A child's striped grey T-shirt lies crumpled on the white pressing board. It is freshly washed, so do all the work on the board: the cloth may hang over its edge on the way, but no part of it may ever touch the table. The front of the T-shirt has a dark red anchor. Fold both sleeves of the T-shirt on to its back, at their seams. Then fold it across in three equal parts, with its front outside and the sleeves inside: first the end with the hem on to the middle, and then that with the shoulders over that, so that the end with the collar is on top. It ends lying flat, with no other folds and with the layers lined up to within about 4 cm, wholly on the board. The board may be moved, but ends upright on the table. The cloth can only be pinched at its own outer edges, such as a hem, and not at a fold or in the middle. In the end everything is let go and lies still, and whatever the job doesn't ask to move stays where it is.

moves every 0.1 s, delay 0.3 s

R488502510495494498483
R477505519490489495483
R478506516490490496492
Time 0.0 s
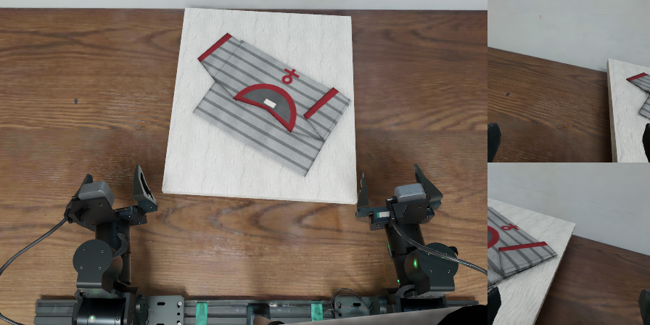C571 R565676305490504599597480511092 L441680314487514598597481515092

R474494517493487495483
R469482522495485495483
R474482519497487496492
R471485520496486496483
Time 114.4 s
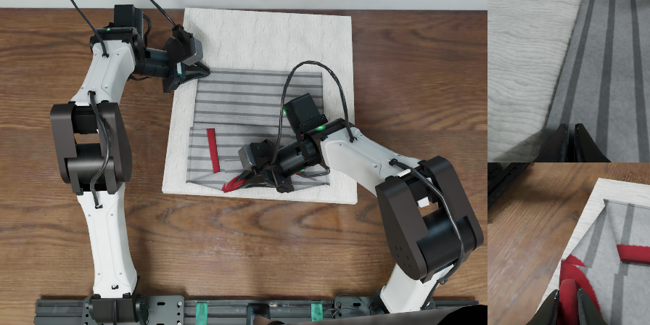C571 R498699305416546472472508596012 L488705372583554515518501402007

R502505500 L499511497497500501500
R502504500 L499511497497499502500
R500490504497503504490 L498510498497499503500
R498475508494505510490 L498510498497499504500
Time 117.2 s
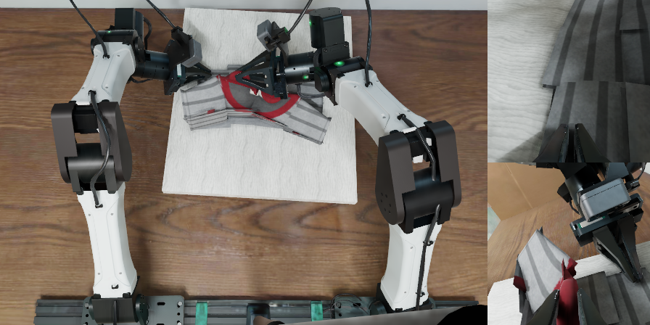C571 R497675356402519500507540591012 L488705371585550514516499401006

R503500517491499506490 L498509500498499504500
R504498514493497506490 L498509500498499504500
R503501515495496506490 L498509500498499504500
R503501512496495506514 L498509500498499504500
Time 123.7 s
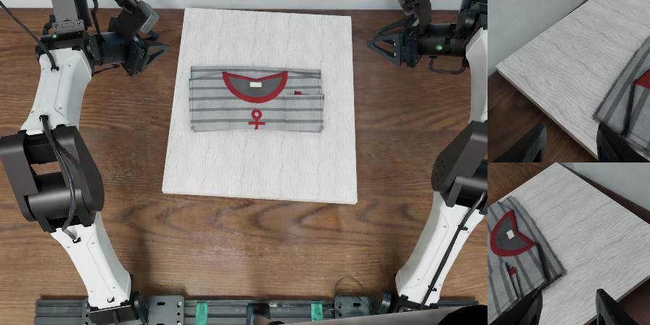C571 R565672374420547537555533576037 L464686381565558549562496422035

R464511489512477488489
R466510488512477488492
R468512488512477489491
R469515488512477489494
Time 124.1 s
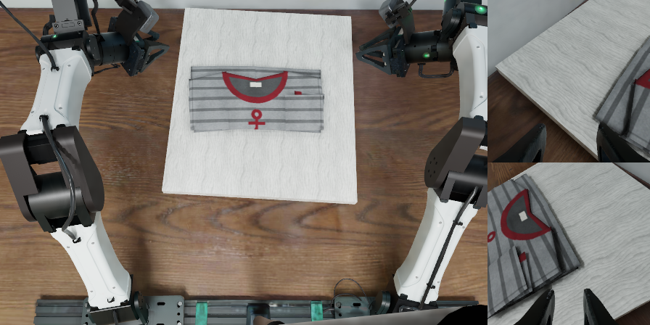C571 R558677369418551525544531584019 L464686381565558549562496422035

R471517490511478489500
R474516491510480490500
R478514493509484492500
R483512495507487493500
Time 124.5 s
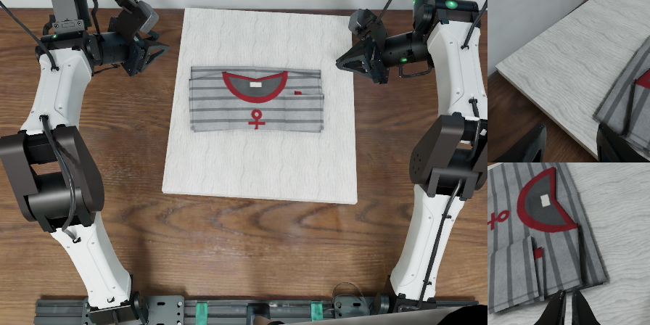C571 R548682364419557510526521594006 L464686381565558549562496422035

R486510495505489494500
R488511496504491495500
R489508497504492495500
R489506497503493496500
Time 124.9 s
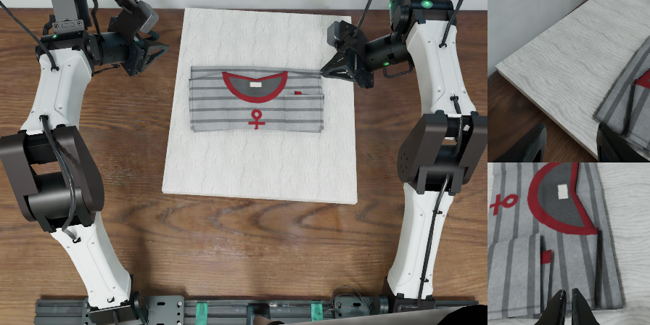C571 R541687362422562502513513598006 L464686381565558549562496422035

R489507497503494496500
R489507497502494496500
R489506496501494496500
R491505497501495497500
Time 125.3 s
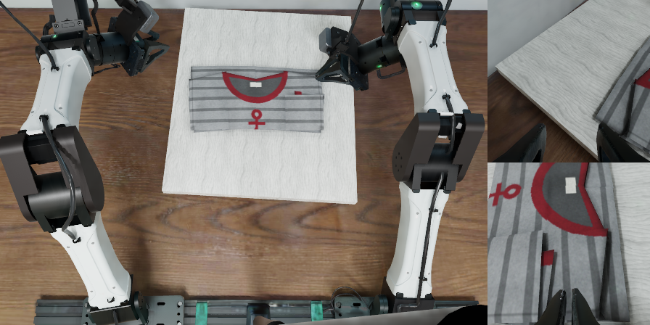C571 R539690361423564499506510599006 L464686381565558549562496422035

R493502498501497497500
R495499498501498498500
R495497499501498498500
R495497498
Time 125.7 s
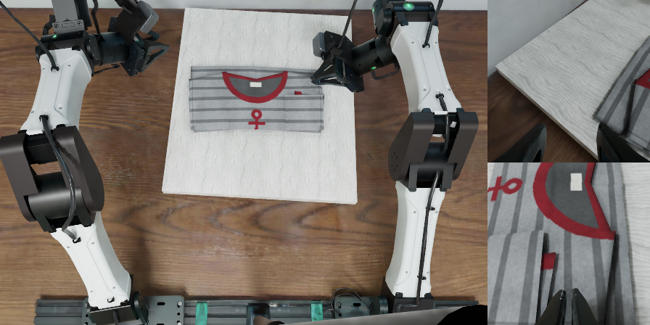C571 R538692361425565496503509600006 L464686381565558549562496422035

R495497499501498498500
R495498499
R497499499
hold
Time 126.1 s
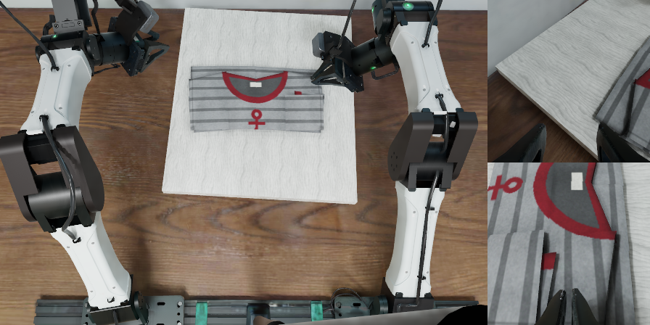C571 R537692360425566496502509600006 L464686381565558549562496422035

hold
hold
R500502499
R500505499
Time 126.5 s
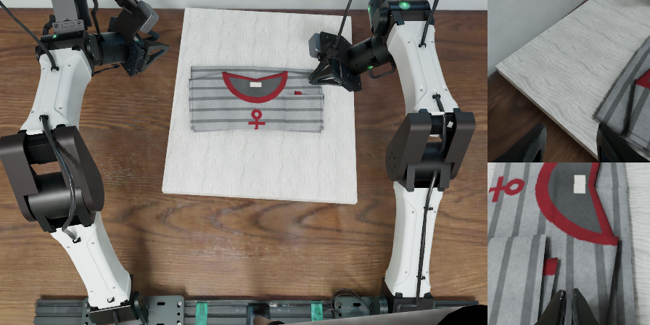C571 R536692360426567495501508600006 L464686381565558549562496422035

R500508497
R500510495
R500508494
R500503495
R500500497
R500500497
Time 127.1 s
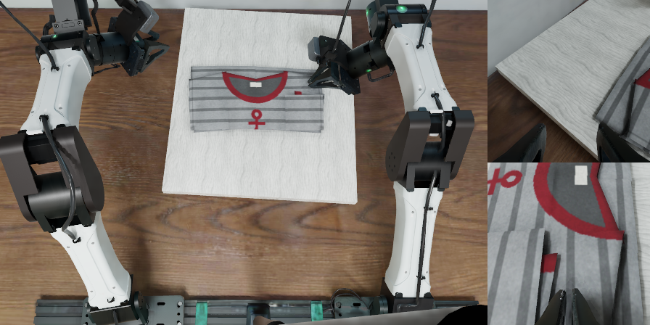C571 R536695360426567494501509600006 L464686381565558549562496422035

R500500500
hold
hold
hold
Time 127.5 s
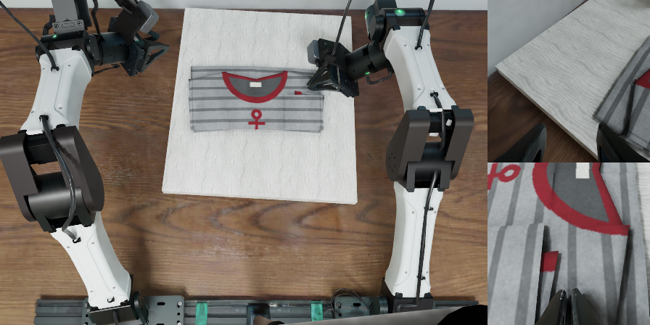C571 R536697360426567494501510600006 L464686381565558549562496422035

hold
R500500500
R500500500500500500512
R500501500500500500512
R501501500501500500514
R501502500501500500508
R501502499500500499512
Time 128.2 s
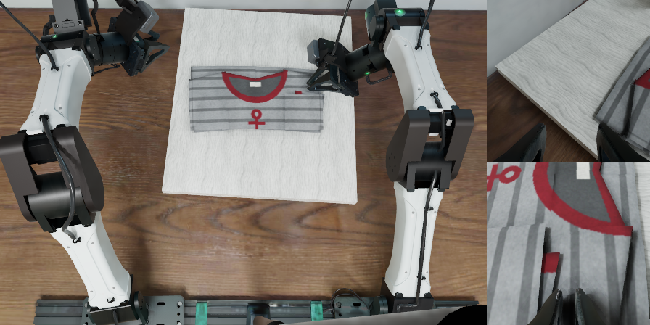C571 R536697360425566494501509600014 L464686381565558549562496422035

R501502499500500499509
R501502499500500499505
R502502499
R502502499
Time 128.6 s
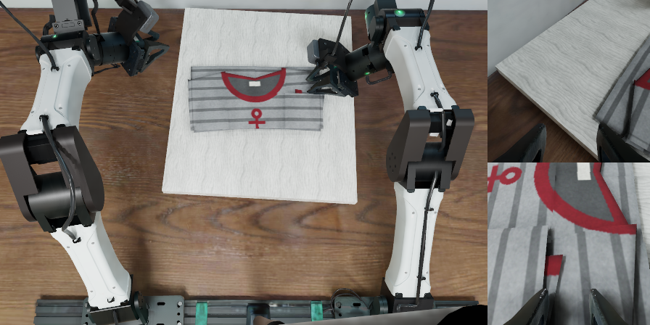C571 R536697360425566495501508600028 L464686381565558549562496422035

R502502499
R501502499
R502502499
R501501499
hold
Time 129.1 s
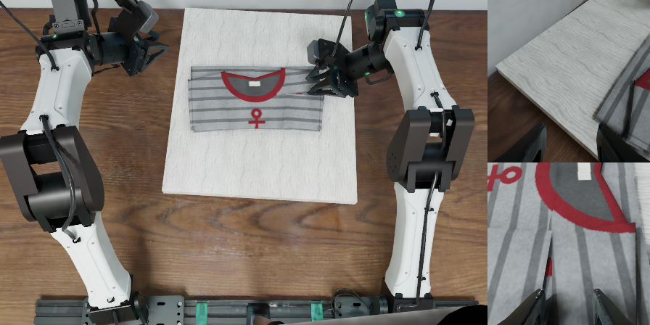C571 R536697360425566495501508600033 L464686381565558549562496422035

hold
hold
hold
hold
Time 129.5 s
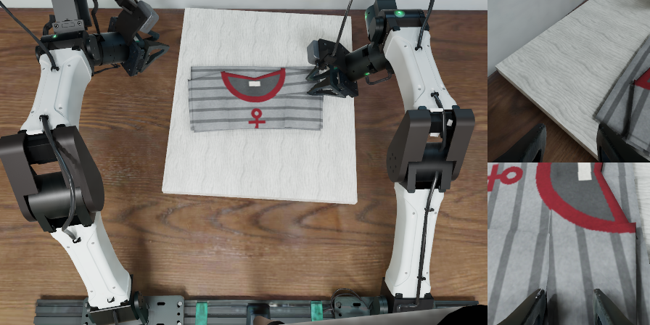C571 R536697360425566495501508600033 L464686381565558549562496422035

hold
R501490499
R501479499
R511467504500507499500
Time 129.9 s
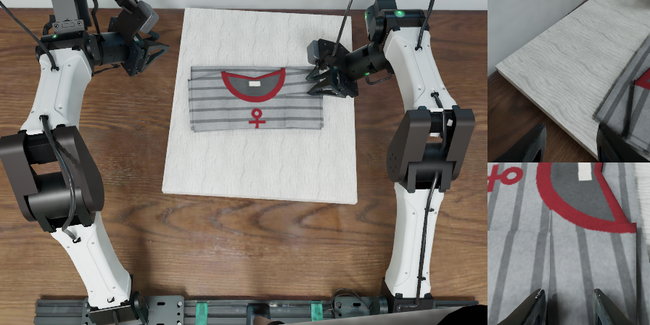C571 R536697360425566495501508600033 L464686381565558549562496422035

R520458511503513500500
R529452514504517501500
R540444514505519502500
R544449514505518502500
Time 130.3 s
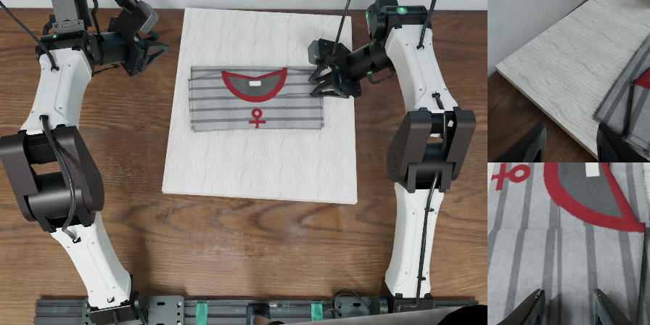C571 R537695358428569494503512599033 L464686381565558549562496422035

R539458513504515503500
R532463512504512503500
R518469510506507504500
R515473510506506504500
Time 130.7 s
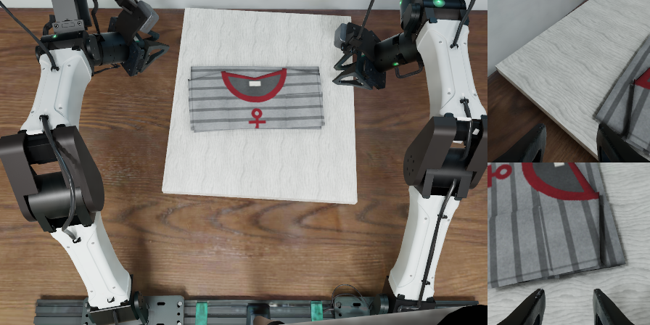C571 R550686361430572506521511597033 L464686381565558549562496422035

R514476508505505504500
R515475509505505504500
R515478509504505504500
R512484509504505504500
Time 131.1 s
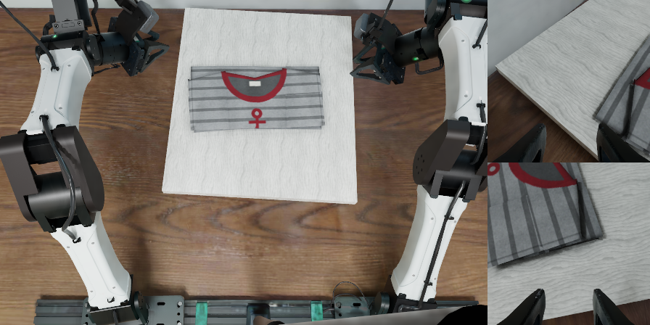C571 R557682363432572512529511595033 L464686381565558549562496422035

R510492508502504504500
R509494506501504504500
R509493508502503504500
R510492508502503505500
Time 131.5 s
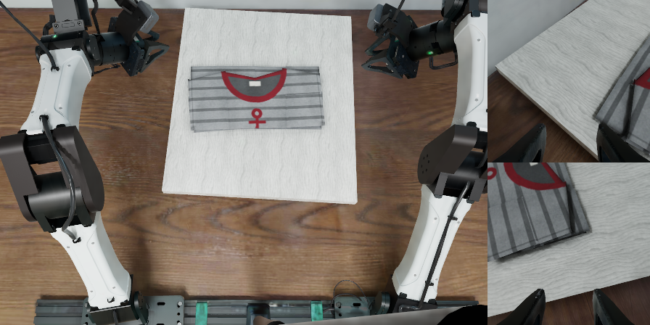C571 R561676364433573517533508594033 L464686381565558549562496422035

R507493508502503505500
R505495507502502505500
R502495506502502505500
R501495506502501505500
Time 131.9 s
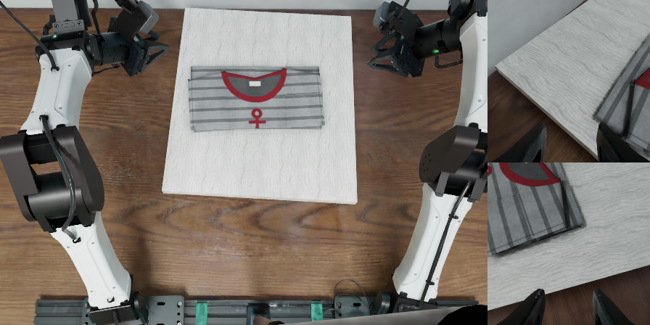C571 R564675364434573518535508593033 L464686381565558549562496422035

R501496504501501505500
R501496505502501505500
R500496504502501505500
R498496503501501504500
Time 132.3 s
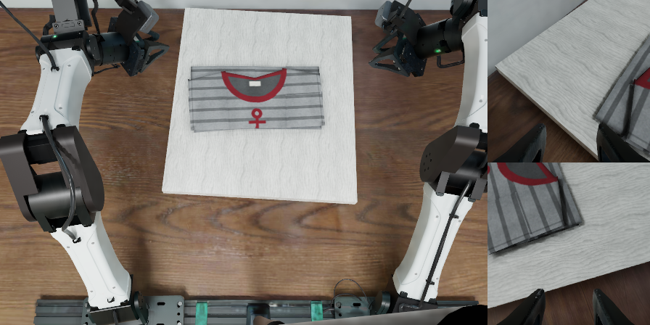C571 R565675364434573519536508593033 L464686381565558549562496422035

R497497502500500503500
R498498502
hold
hold
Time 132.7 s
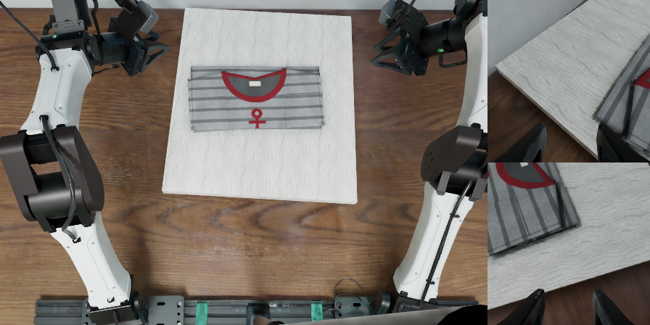C571 R565674365433571521537508593033 L464686381565558549562496422035

hold
hold
hold
hold
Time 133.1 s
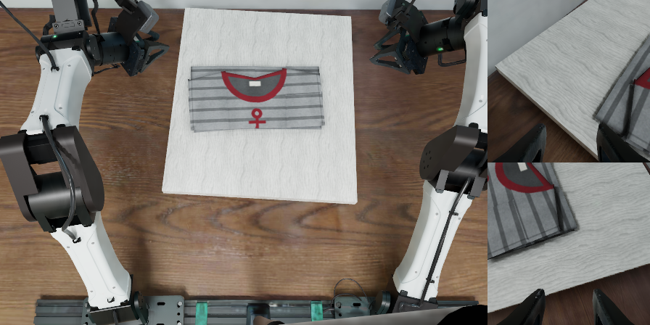C571 R565674366432570521536508593033 L464686381565558549562496422035

hold
hold
hold
hold
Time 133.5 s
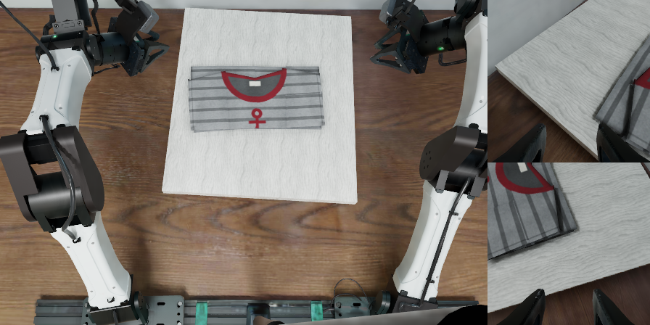C571 R565674366432570521536508593033 L464686381565558549562496422035

hold
hold
hold
hold
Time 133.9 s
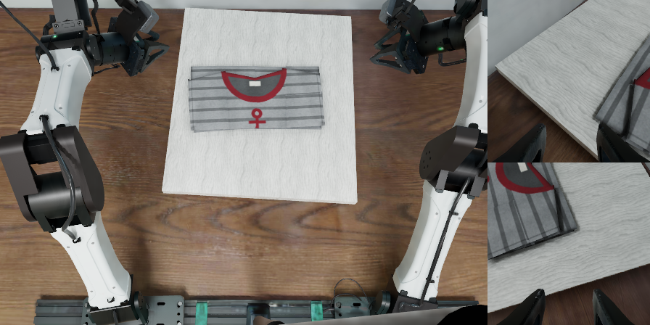C571 R565674366432570521536508593033 L464686381565558549562496422035

hold
hold
hold
hold
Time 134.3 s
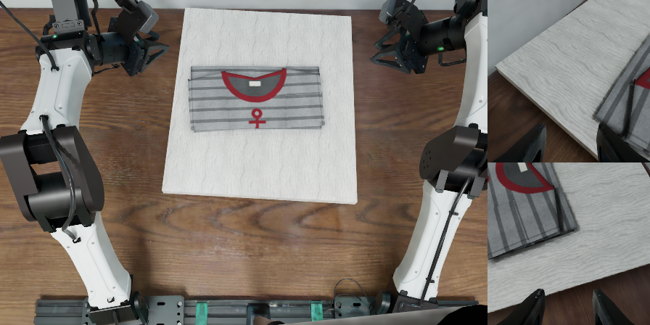C571 R565674366432570521536508593033 L464686381565558549562496422035

hold
hold
hold
hold
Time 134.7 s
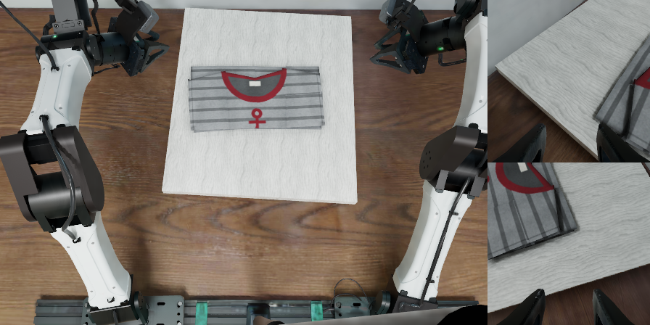C571 R565674366432570521536508593033 L464686381565558549562496422035

done
